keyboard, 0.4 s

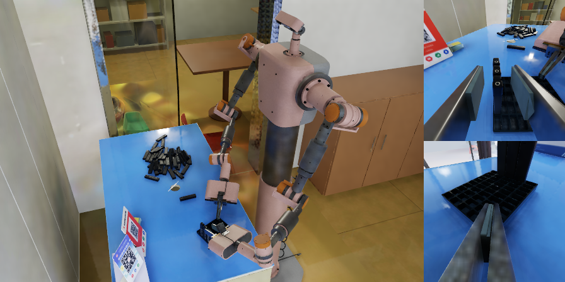R 27 1115 1050, -16 40 -90, -98 0 18, 0. L -5 1051 919, -62 30 72, 76 0 65, 29. Camera 1141, 0 56 83, 100 0 0

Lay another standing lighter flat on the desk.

L> f23 w1
